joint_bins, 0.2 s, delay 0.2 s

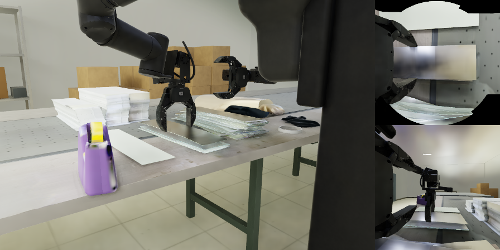R joints -39 -62 57 -91 -124 59 37, 355 -85 195, 0 100 0, 0 0 -100, 107. L joints -74 32 -98 -99 155 18 75, 376 54 20, 0 0 -100, 2 -100 0, 101. Camera -399 581 254, 78 -58 -22, -59 -80 0

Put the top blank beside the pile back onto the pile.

128 128 128 128 128 128 128 255 126 127 124 129 129 127 124 212
